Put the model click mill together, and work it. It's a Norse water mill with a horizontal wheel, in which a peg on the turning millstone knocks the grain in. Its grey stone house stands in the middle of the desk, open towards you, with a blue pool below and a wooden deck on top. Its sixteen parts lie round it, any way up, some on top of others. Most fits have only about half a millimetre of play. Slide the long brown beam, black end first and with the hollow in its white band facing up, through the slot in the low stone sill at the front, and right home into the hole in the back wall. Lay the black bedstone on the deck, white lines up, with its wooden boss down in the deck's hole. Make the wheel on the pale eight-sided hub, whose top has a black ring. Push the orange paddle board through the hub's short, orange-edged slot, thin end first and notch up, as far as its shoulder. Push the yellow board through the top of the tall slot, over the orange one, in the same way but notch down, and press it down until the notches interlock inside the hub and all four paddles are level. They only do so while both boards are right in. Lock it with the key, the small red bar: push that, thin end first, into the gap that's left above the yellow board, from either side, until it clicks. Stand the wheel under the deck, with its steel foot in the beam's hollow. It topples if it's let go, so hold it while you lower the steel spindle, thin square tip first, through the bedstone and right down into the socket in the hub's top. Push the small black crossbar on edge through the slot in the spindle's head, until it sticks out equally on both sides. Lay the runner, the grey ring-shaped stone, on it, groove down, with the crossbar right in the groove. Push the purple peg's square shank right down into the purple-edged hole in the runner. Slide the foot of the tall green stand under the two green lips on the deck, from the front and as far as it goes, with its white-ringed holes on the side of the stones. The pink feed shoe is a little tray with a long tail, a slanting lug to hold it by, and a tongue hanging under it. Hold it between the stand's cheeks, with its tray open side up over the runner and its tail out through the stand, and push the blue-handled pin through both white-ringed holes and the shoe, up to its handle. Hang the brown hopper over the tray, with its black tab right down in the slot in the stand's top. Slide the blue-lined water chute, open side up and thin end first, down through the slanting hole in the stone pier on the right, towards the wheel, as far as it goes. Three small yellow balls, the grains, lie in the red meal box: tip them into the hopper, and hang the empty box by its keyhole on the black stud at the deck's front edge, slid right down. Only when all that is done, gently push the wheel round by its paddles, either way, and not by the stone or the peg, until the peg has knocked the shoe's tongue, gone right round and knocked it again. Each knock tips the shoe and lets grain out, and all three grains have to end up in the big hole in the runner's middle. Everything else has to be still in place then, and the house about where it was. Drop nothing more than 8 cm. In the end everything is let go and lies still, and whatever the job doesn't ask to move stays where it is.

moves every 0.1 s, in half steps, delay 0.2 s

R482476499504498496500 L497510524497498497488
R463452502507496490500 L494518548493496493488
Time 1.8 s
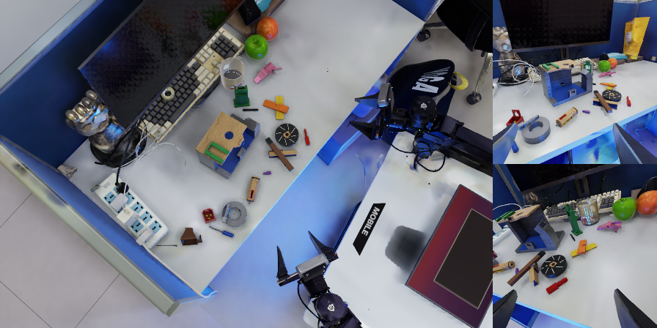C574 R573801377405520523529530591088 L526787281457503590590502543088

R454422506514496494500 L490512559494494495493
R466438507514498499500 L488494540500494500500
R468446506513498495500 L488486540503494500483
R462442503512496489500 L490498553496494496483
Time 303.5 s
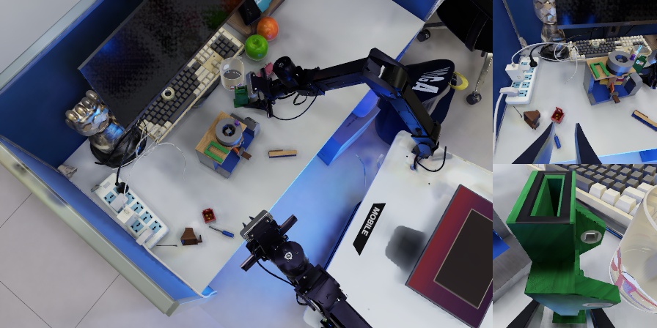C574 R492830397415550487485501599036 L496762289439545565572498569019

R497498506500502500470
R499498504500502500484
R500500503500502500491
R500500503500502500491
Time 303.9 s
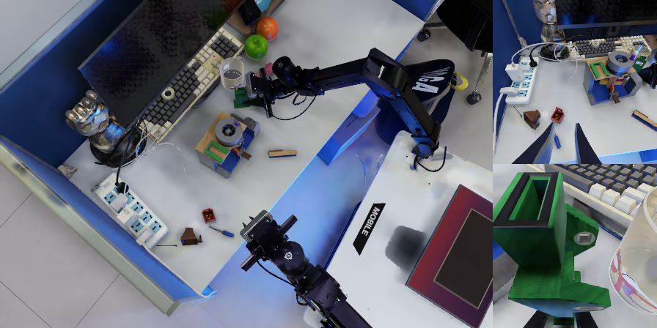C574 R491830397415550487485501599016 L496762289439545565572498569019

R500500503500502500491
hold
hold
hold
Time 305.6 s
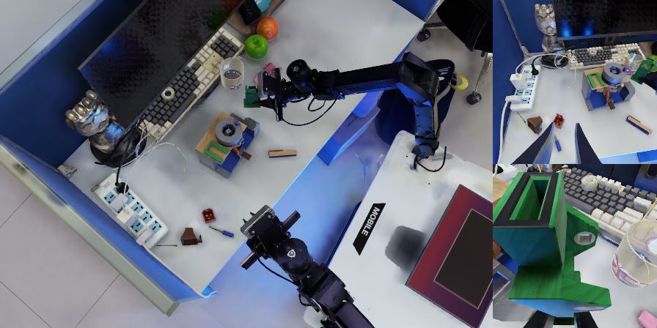C574 R500810388414551498498501600016 L496750290439545565573499569019

R526442456497518500490
R525444455497518500490
R516446452499520501490
R506448452500520500490
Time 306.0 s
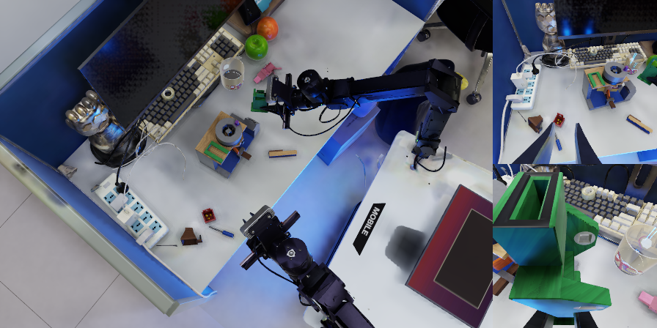C574 R506799380414551506508501600016 L496750289439545565572499569019

R502448448500520500490
R490448448499522501490
R482454446499522501490
R478462447497522500490
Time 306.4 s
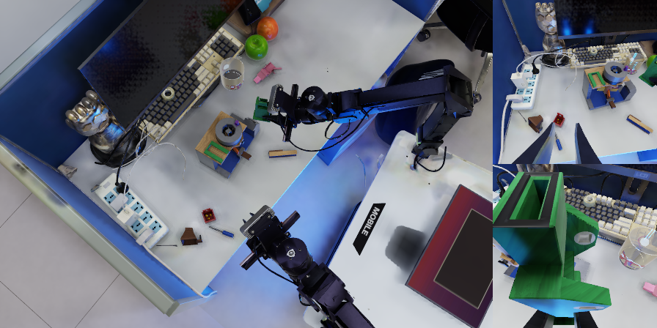C574 R506789369416551516519501598016 L496750289439546565572499569019

R477476444499522499490
R475484442499522499490
R473486440500520500490
R476500443500520500490
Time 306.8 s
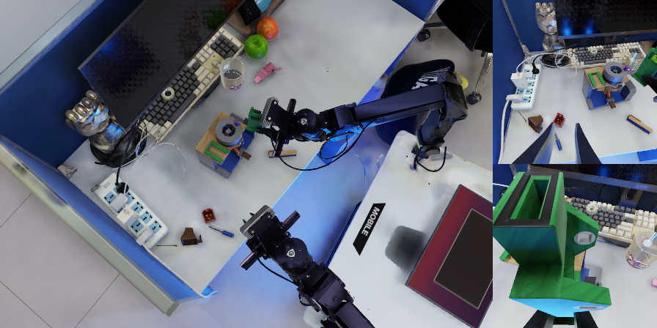C574 R501783357418551526531501595016 L496750289439546565572499569019

R476512443500520500490
R482516457500516500490
R485522462500516500490
R486522468501516501490
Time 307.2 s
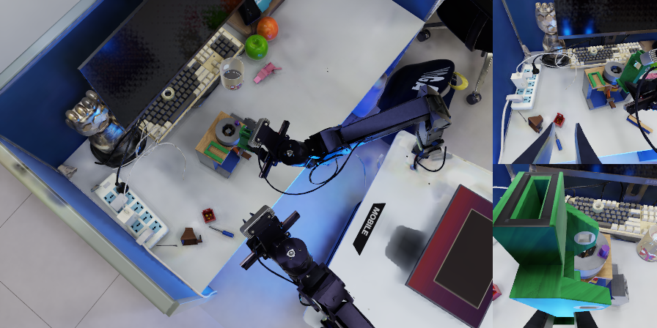C574 R496784344421551534541501591016 L496750289439546565572499569019

R489526468501512501490
R493518478501510501490
R488508489501508501490
R484506494501506501490
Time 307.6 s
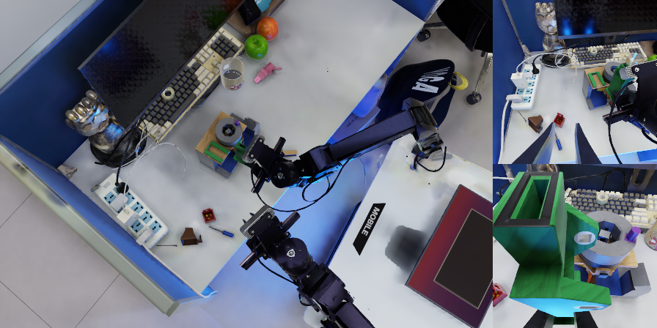C574 R493790337424552540547501588016 L496750289439546565572499569019

R486506498
R489504498501506501490
R489502498501506501490
R490502499
